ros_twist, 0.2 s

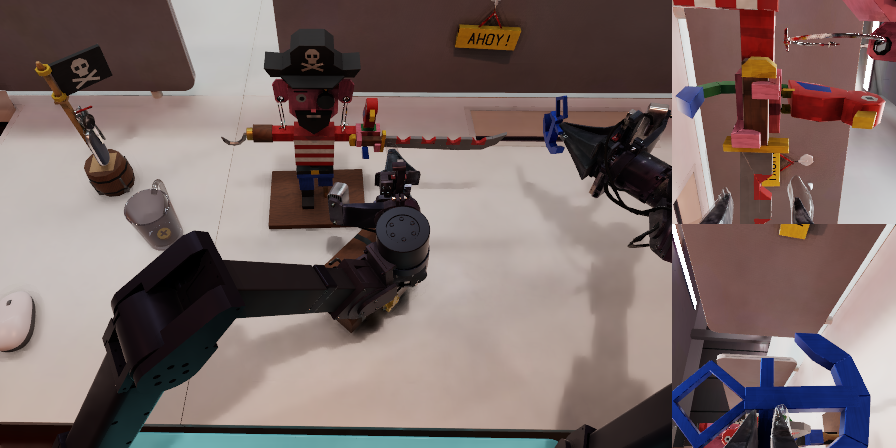R 457 -347 212, 80 59 -10, 0 -18 -98, 7. L 419 -88 183, 100 4 0, 0 2 100, 29. Camera -21 -14 690, 54 2 -84, 2 -100 -1

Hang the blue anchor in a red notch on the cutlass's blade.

right_twist: {linear: {x: 0.000, y: 0.000, z: 0.000}, angular: {x: 0.00, y: 0.00, z: 0.00}}
right_gripper: {position: 0.000}
left_twist: {linear: {x: -0.014, y: 0.045, z: -0.010}, angular: {x: 0.24, y: 0.14, z: 0.00}}
left_gripper: {position: 0.070}
